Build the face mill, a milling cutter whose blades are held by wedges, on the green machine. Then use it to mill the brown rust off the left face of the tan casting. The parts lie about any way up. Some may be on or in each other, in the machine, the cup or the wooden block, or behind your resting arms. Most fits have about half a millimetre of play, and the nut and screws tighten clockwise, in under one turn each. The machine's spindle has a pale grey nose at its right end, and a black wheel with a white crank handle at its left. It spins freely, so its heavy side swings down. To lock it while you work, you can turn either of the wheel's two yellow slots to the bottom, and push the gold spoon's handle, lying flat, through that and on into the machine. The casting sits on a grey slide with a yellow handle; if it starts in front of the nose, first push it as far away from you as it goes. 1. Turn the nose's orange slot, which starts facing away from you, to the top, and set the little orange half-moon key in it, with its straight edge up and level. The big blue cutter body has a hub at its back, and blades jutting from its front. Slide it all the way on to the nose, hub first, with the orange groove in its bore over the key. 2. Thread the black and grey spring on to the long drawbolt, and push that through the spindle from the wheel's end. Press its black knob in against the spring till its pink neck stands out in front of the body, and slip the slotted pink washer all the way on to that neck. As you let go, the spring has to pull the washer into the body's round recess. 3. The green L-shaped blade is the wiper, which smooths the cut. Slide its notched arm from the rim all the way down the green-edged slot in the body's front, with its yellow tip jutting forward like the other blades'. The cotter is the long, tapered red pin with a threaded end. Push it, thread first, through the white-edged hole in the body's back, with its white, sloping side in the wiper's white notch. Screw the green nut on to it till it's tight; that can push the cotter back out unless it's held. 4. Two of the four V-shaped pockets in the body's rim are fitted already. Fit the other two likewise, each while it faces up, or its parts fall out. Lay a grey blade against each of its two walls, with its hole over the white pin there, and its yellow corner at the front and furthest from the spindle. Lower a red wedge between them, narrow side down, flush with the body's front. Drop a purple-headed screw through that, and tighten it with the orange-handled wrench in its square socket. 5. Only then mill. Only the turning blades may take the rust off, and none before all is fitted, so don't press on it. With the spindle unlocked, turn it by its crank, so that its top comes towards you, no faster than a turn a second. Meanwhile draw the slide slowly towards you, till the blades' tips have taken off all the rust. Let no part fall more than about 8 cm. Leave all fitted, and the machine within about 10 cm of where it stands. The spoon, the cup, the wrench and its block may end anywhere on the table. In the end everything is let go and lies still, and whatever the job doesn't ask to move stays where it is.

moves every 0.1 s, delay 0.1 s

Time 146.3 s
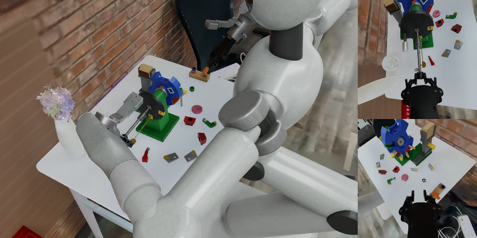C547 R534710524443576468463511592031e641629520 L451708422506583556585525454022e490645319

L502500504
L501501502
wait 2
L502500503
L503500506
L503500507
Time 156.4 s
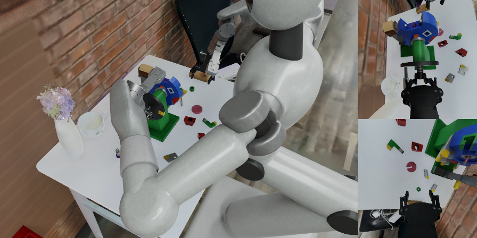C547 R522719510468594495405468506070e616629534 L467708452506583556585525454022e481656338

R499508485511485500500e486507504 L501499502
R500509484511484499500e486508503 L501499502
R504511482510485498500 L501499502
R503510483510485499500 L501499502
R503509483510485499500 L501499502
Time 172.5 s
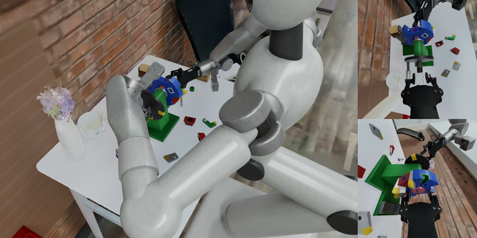C547 R490707491416504447492400504061e596643536 L467698446505582557585526455035e482651332

R509500506
R510499505
R510500507
R509499506
R507500504
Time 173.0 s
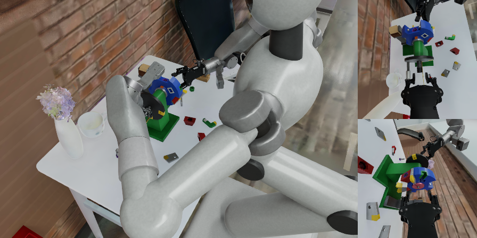C547 R494707494416505447492400504061e600641536 L467698446506582557585526455035e482651332

R506500503
R506500503
R506500503
R505500503
R504500502
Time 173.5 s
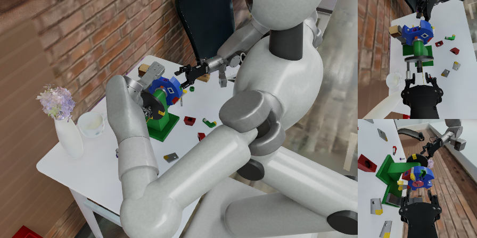C547 R497707496415505447492400504061e602641536 L467698446506582557585526454035e482651332

R502500501
hold
hold
hold
R505503497497502496480
R509506495495503493480
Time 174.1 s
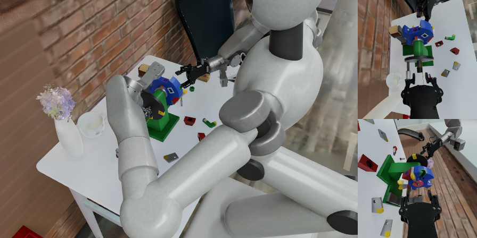C547 R498707496415505447491401505058e603640536 L467698446506582557585526454035e482651332

R515510492492503489486
R519512491490504486500
R520513490489505485500
R520512491489505486500
R520512490489505486500
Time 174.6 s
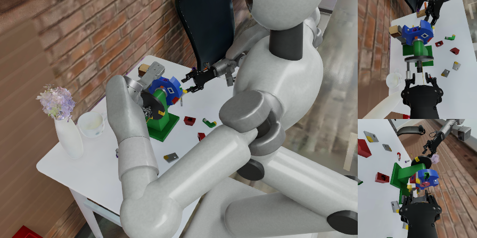C547 R506713492414515452471407522041e609638535 L467698446506582557585526454035e482651332

R520513490489505485500
R520513490489505485500
R520512490490505486500
R520512490489505486500
R520512490489505485500
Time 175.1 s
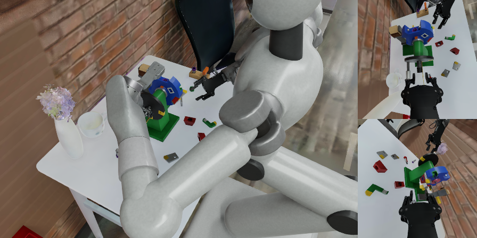C547 R517720487415530456450426546041e616635534 L467698446506582557585526454035e482651332

R520513490489504485500
R519512490489505486500
R520512490490505486500
R520513490490505485500
R520513491489505485500
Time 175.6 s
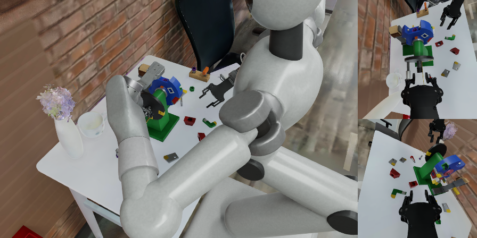C547 R526725482421542456439450561041e621633532 L467698446506582557585526454035e482651332

R520512490489504486500
R520512490490504486500
R519512490491505486500
R512508493494503491500
R510506494495502493500
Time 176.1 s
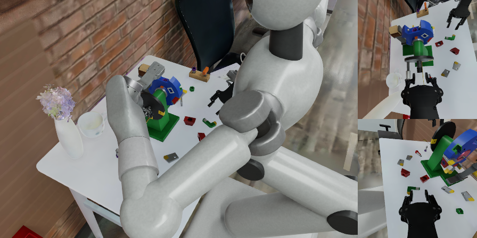C547 R535732477429553453436479574041e623632531 L467698446506582557585526454035e482651332

R510507495494502492500
R511507495495502493500
R509506497496502494500
R506504497497501496500
R505503497498501497500
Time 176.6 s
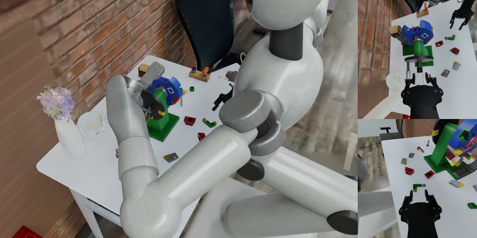C547 R539734475433556451437492577041e624631531 L467698446506582557585526454035e482651332

R506504497497501496500
R506504496497501495500
R506504498498501496500
R505503497498501497500
R503502498
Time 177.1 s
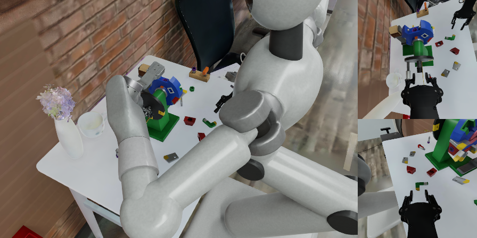C547 R541735474435558450438499579041e624631531 L467698446506582557585526454035e482651332

R502501499
hold
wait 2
R495506495499499499500
R491511491
R490512490
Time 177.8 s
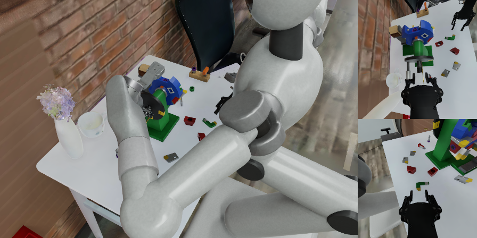C547 R540737472436558450439501579041e621633532 L467698446506582557585526454035e482651332

R495507494
R496506496500499499500
R495506497
R494506496
R495505496
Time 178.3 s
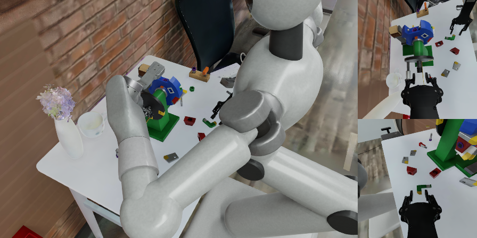C547 R537740470437558449438502578041e616636534 L467698446506582557585526454035e482651332

R496505497e498507500
R496505497e499507499
R499506496
R498505497
R497503499500499500460
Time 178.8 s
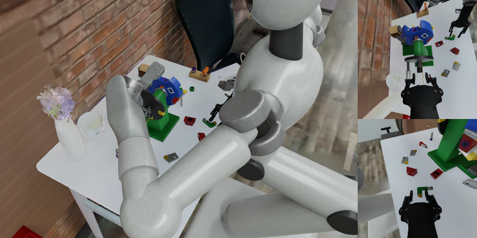C547 R536742468437558449438502578041e614639534 L467698446506582557585526454035e482651332

R498501501500499500460
R499500501501500500471
R499500501501500500484
R499500501500500500484
R499500501500500500484
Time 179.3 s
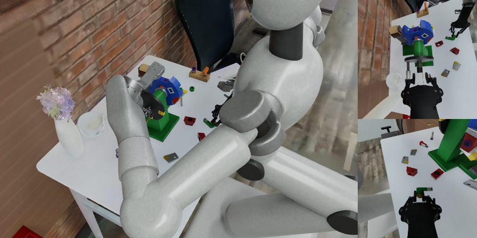C547 R535743467438559448437502578017e613639534 L467698446506582557585526454035e482651332

hold
hold
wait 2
R499494501
R498488501501500501490
R499478500
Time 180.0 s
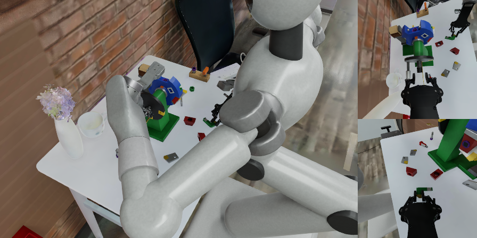C547 R535741468437559449437501578017e615638534 L467698446506582557585526454035e482651332

R500473500
R499482501
R499493501
hold
hold
